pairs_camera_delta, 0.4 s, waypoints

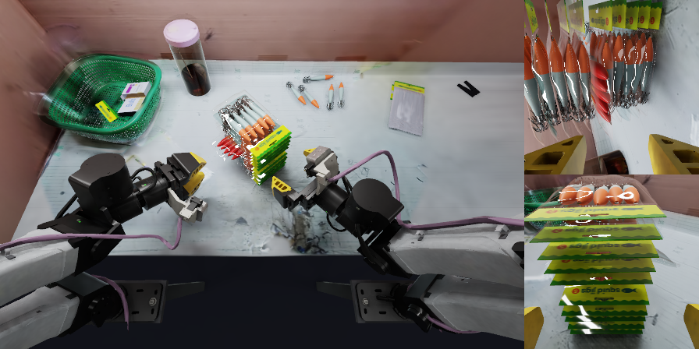R 69 -16 492, -66 -59 47, 75 -61 28, 94. L -140 -11 496, 68 -41 61, -28 63 73, 42. Camera 554, 0 -42 -91

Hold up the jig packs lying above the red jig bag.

R: position x=-14 y=-4 z=+2 rotation rx=+2.0 ry=-1.7 rz=+1.6 | L: position x=+0 y=+0 z=-1 rotation rx=+0.2 ry=+0.0 rz=+0.0 grip=-1
